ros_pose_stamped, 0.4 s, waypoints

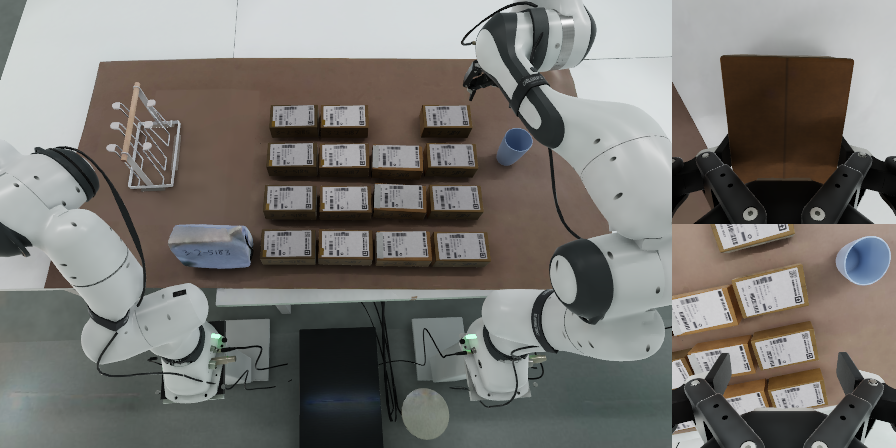R 489 -347 317, -1 0 -100, -25 -97 0, 88. L 343 923 22, 1 -3 -100, 29 96 -2, 88. Camera -140 10 1135, 37 1 -93, -1 -100 -1
right_pose: {position: {x: 0.4893, y: -0.3472, z: 0.3171}, orientation: {x: 0.992, y: -0.124, z: -0.003, w: 0.000}}
right_gripper: {position: 0.0884}
left_pose: {position: {x: 0.3430, y: 0.9229, z: 0.0217}, orientation: {x: 0.145, y: 0.989, z: -0.012, w: 0.008}}
left_gripper: {position: 0.0880}

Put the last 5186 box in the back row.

right_pose: {position: {x: 0.4893, y: -0.3472, z: 0.3170}, orientation: {x: 0.992, y: -0.124, z: -0.003, w: 0.001}}
left_pose: {position: {x: 0.3396, y: 0.9277, z: 0.0260}, orientation: {x: 0.145, y: 0.989, z: -0.001, w: -0.002}}
left_gripper: {position: 0.0884}
